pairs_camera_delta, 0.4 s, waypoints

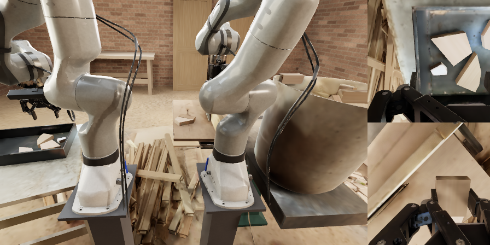R 154 -138 967, -3 89 46, -66 33 -67, 42. L -654 -19 876, -5 85 53, -97 9 -24, 87. Camera 599, 4 -88 -46

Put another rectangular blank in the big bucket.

R: position x=+77 y=-62 z=-101 rotation rx=+0.8 ry=-17.5 rz=-9.2 grip=-40 | L: position x=+113 y=-92 z=-2 rotation rx=-4.9 ry=+13.6 rz=+6.8 grip=+1
